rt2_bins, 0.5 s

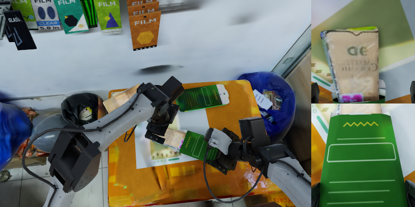R 221 -191 68, 24 51 -82, 91 -42 0, 89. L 303 -35 66, -7 -23 -97, 90 -43 3, 97. Camera 47 5 843, 41 0 -91, -1 -100 0

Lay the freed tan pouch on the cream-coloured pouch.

0 128 128 128 128 128 128 34 128 128 128 128 128 127 0
